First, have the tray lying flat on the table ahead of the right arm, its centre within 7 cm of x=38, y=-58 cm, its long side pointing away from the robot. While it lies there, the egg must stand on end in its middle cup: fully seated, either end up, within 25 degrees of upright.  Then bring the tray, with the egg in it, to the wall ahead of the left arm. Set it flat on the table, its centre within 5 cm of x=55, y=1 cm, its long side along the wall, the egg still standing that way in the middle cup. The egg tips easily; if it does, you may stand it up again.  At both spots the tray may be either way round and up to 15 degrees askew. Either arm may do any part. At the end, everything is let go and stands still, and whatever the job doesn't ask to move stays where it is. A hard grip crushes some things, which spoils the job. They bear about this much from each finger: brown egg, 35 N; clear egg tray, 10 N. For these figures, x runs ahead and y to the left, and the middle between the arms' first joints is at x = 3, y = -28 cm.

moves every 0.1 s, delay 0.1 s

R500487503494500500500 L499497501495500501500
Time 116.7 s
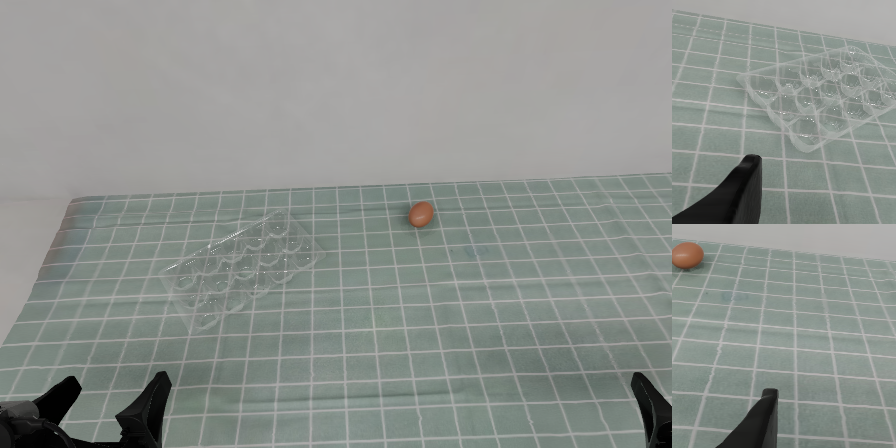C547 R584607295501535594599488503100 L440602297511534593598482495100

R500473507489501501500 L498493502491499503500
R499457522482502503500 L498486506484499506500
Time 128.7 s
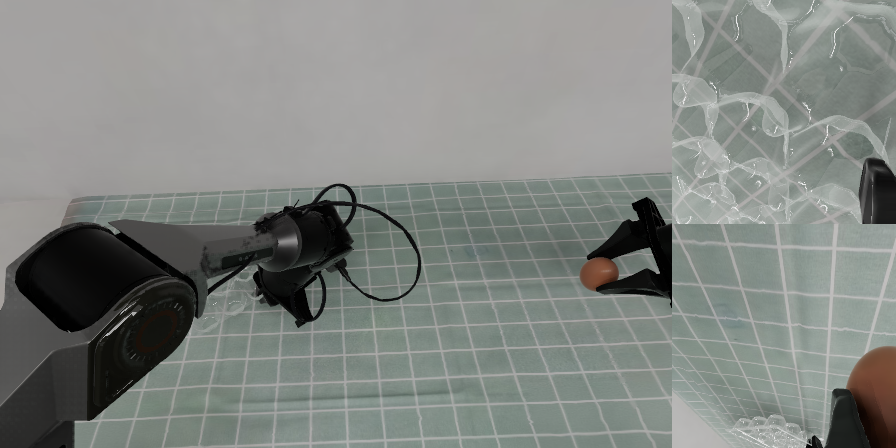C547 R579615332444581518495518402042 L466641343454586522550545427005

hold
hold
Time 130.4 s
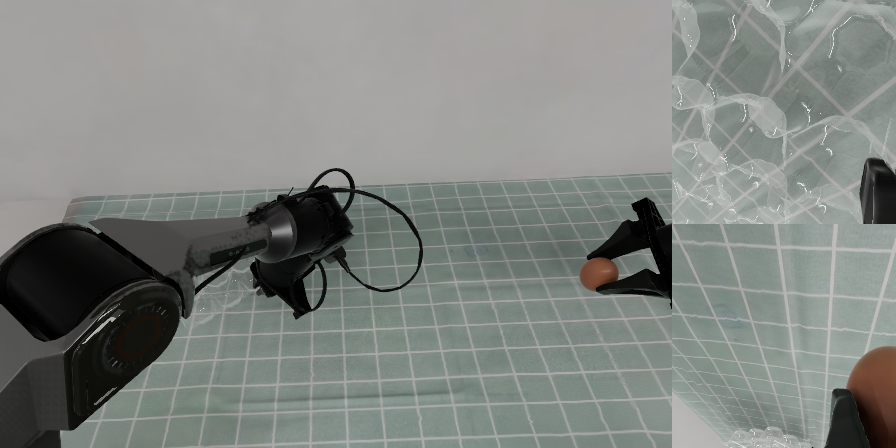C547 R579615332444581517495518402042 L466636343454586522550545426004

hold
L503500500500502500500
R500501500 L506500499500504500500
L511499499500508500500
R500501499 L516499499500512500500
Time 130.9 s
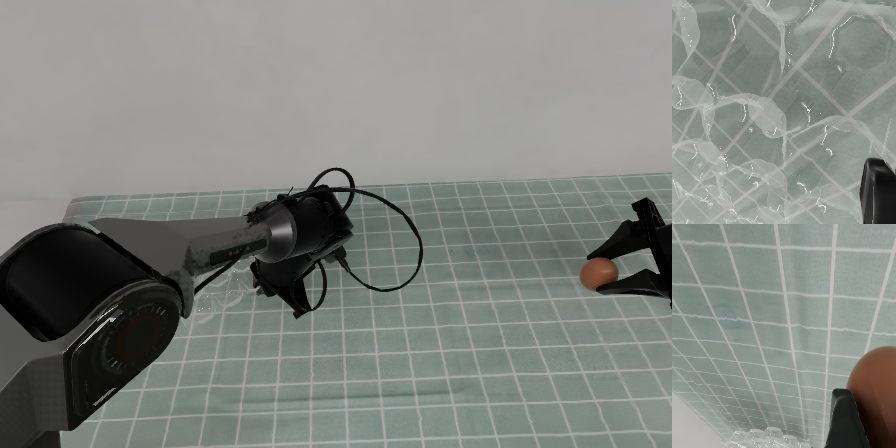C547 R579615332444581517495518402042 L466635343455586522549545426004

R501500500 L526499498500518500500
L532500498500521500500
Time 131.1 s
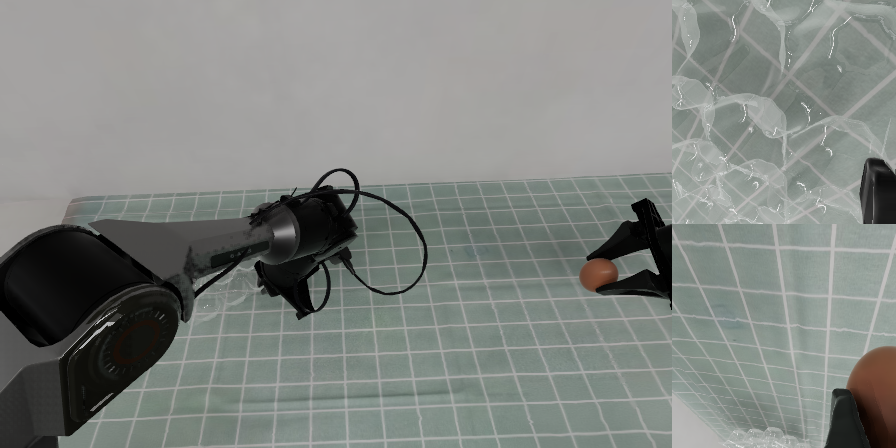C547 R579615332444581517495517402042 L468635342456586525545545423004

L539500497500524500500
L543499496501526500500
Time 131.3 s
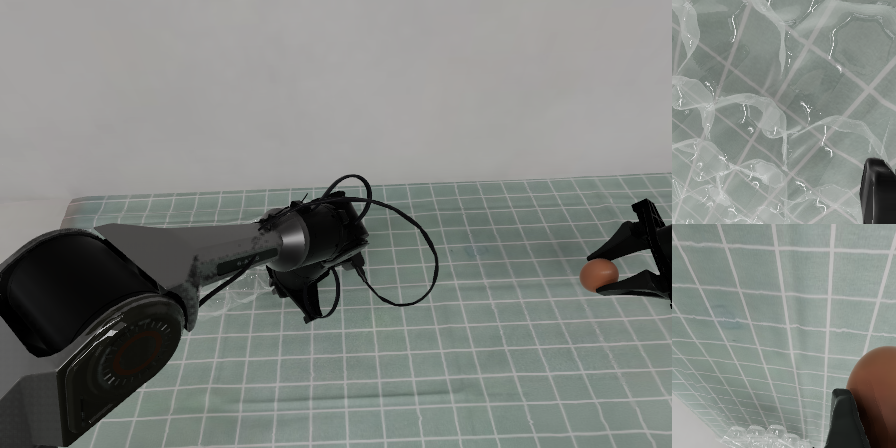C547 R579615332444581517495517402042 L474635342459587529537544418004

L548499496501527500500
L551498496501527500500
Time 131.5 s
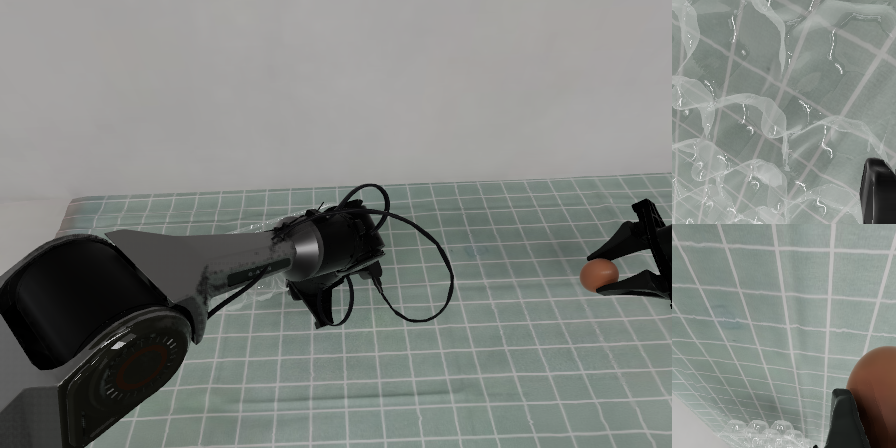C547 R579615332444581517495518402042 L480634341464587534526544414004

L554498497501527500500
L556499497501527500500
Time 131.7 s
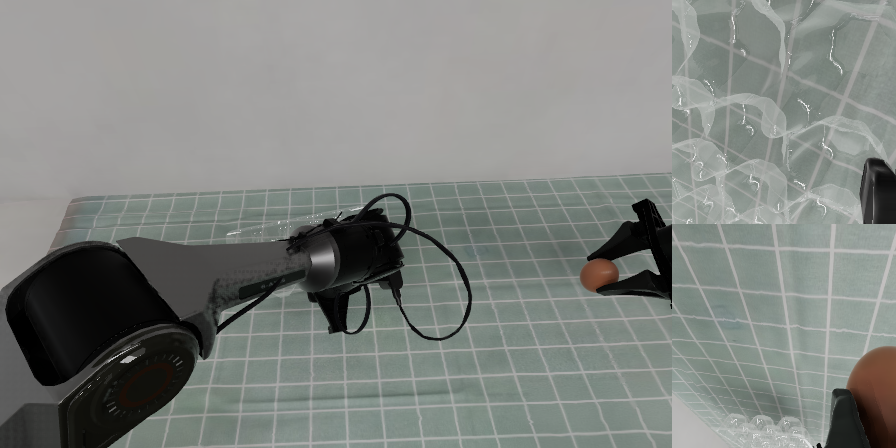C547 R579615332444581517495518402042 L488633340469587539514544411004

L556501496500528501500
L557502496500528501500
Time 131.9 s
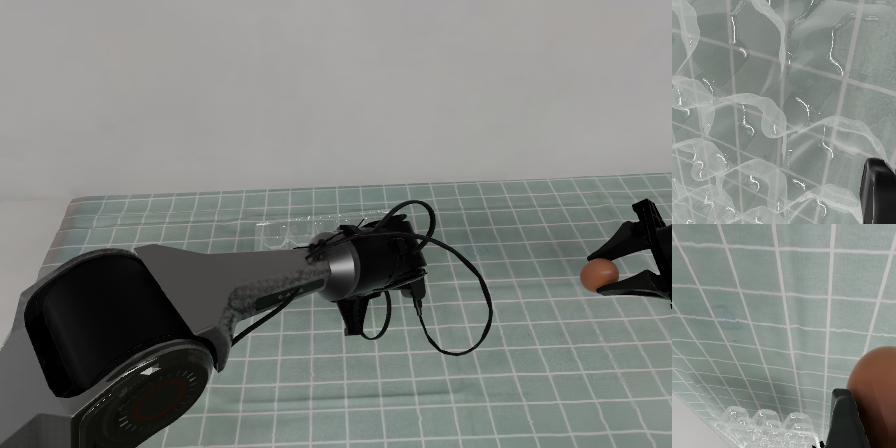C547 R579615332444581517495518402042 L496632339475587543501544410004

L557502496500527500500
L557503494500527500500
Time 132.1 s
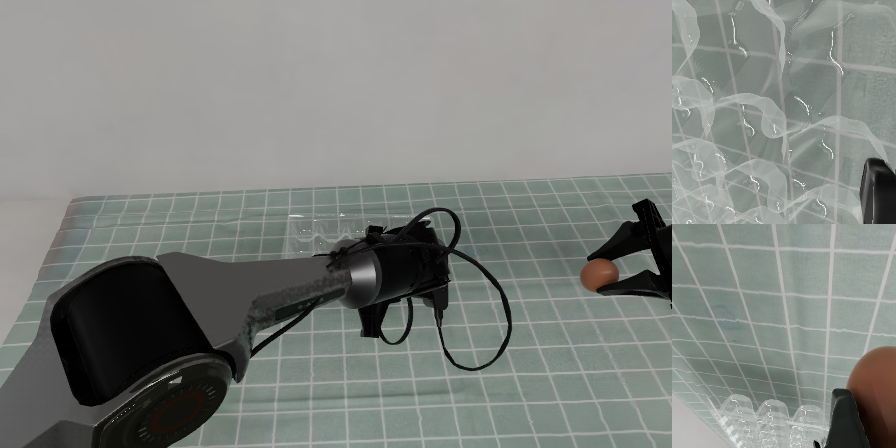C547 R579615332444581517495518402042 L505632339481587546488544411004

L556503493500527500500
L556503492500527500500
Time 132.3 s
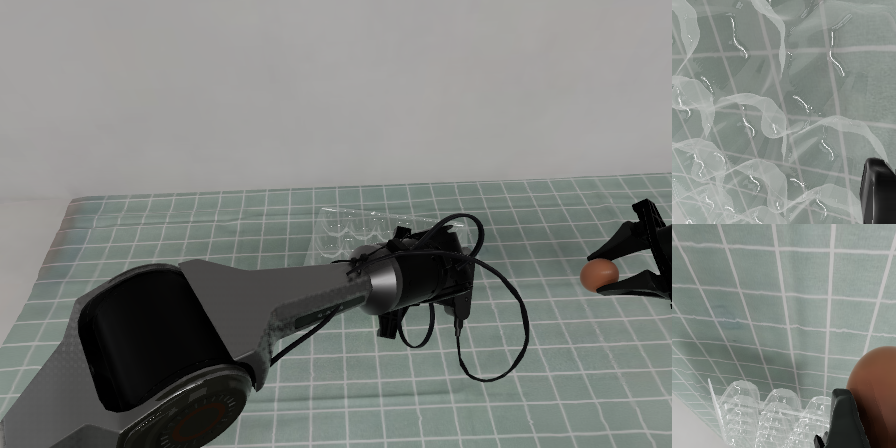C547 R579615332444581517495518402042 L513632338488587548475544414004

L554504492500527500500
L553504493500527499500
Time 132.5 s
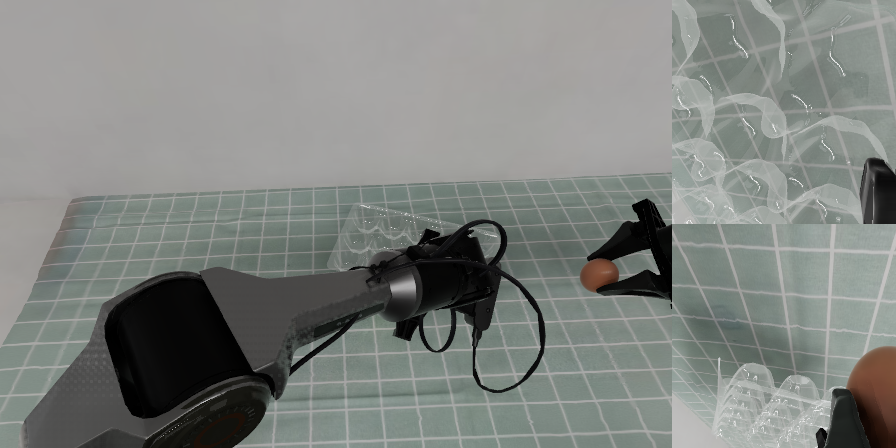C547 R579615332444581517495518402042 L521632337494587549463544418004

L551505493500527499500
L549505492500527499500
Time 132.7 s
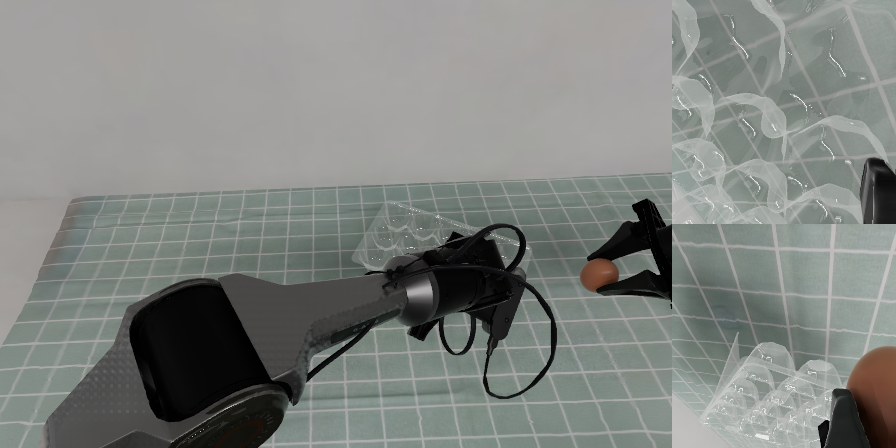C547 R579615332444581517495518402042 L529632336502587549452544424004

L547505492500527500500
L545505492500527500500
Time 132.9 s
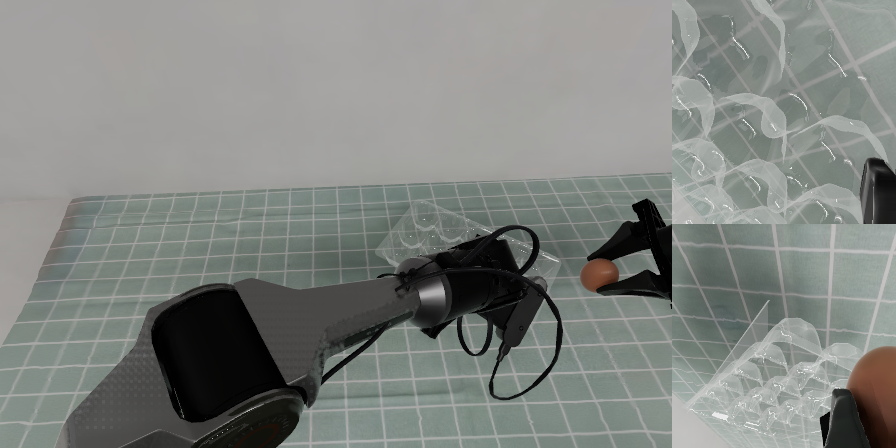C547 R579615332444581517495518402042 L536632336509587549442544432004

L542505492500527500500
L539505492500527499500
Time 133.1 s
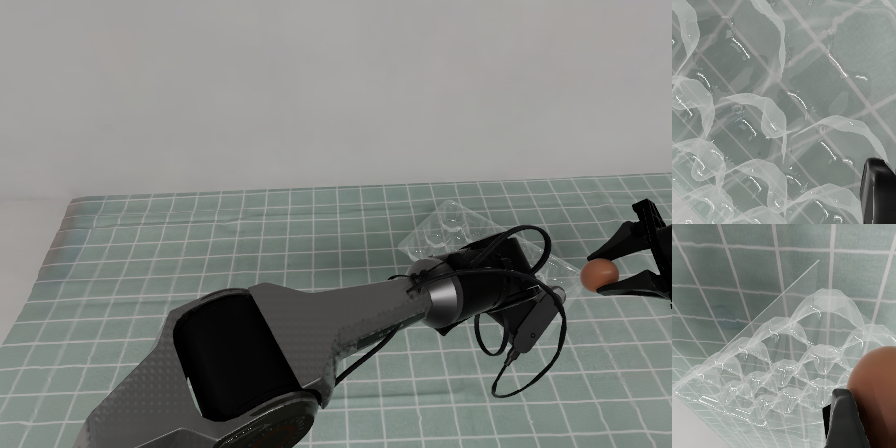C547 R579615332444581517495518402042 L542632335515587547433543440004

L536506492500527499500
L534506493500527499500
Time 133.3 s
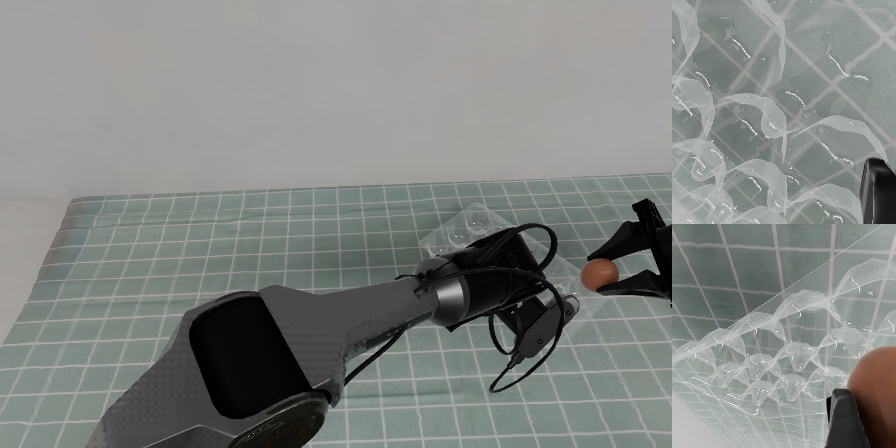C547 R579615332444581517495518402042 L547633334521588543425543450004

L530506494500526499500
L526506496500526499500
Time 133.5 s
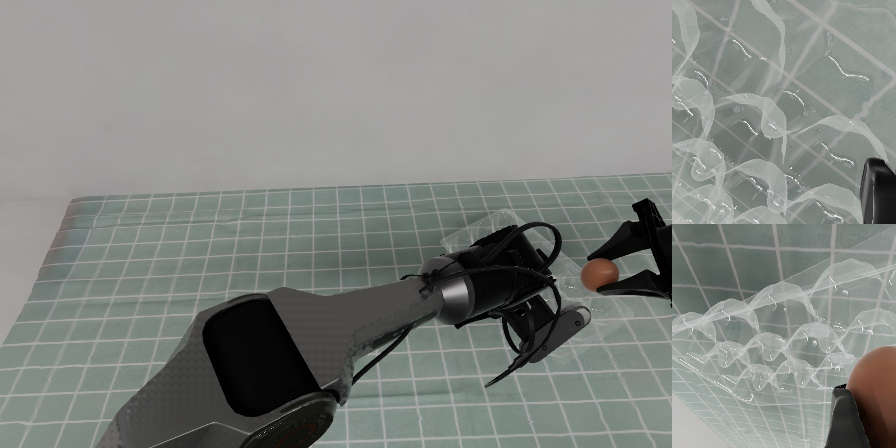C547 R579615332444581517495518402042 L552633333528588539418543462004

L521507498500524499500
L517507499500523499500
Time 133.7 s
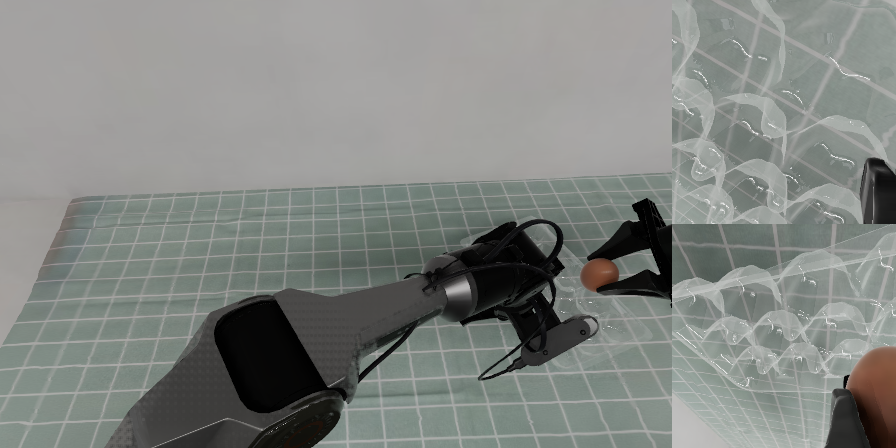C547 R579615332444581517495518402042 L556634332533588534413542474004

L514507499500518498500
L511507499499515498500
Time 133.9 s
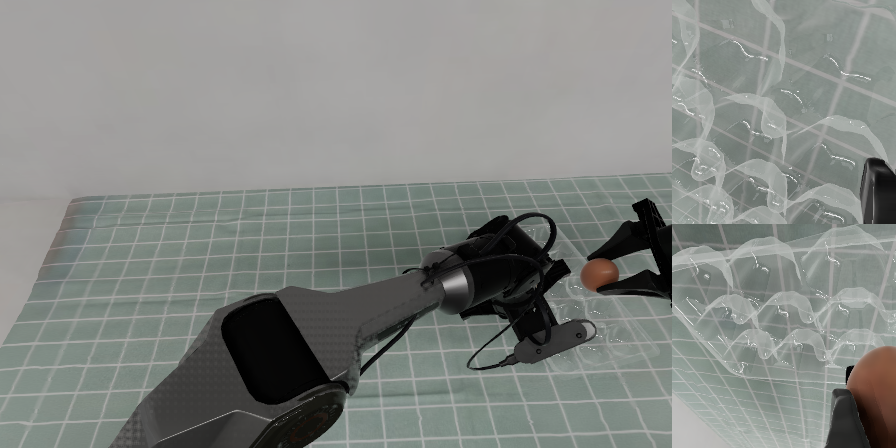C547 R579615332444581517495518402042 L558635331537588529411542484004

L511510500499509498500
L511513500500505498500
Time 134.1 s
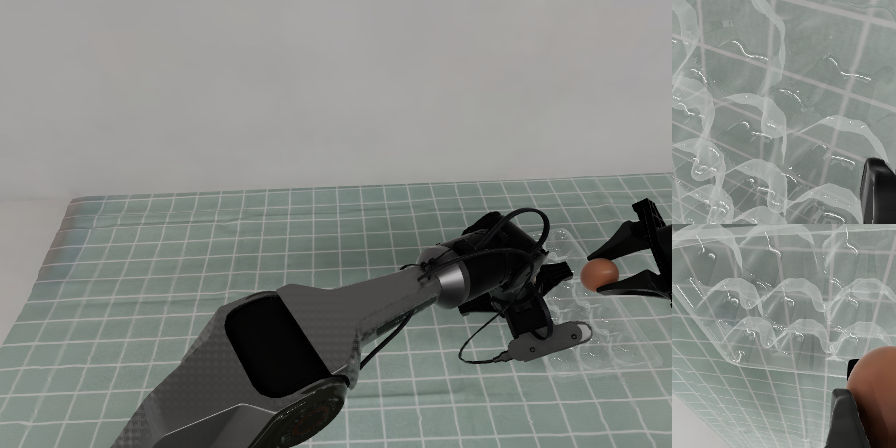C547 R579615332444581517495518402042 L559636332540588525410543491004

L507514500
L505512500
